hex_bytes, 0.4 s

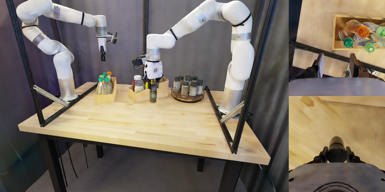R 56 351 975, 2 100 -1, 86 -1 50, 41. L -309 245 1298, 0 100 0, 14 0 -99, 49. Camera 502, 0 39 92, 100 0 0

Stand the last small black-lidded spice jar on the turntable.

8D7C795937FD80C8D7FFF800800800800800800721
